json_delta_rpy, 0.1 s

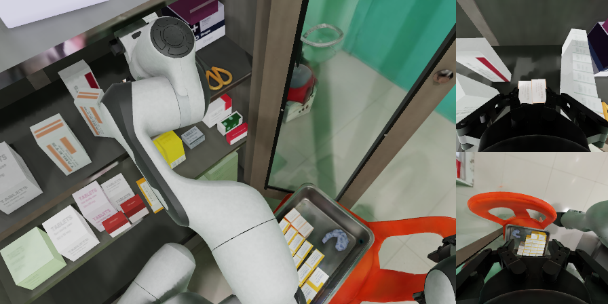R 335 -230 469, -1 1 -100, -100 1 1, 85. L 350 522 545, 13 58 -81, 97 -26 -3, 50. Camera 19 31 1164, 41 28 -87, 57 -82 0

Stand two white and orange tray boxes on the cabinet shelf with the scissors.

{"left": {"grip": 0.12}}
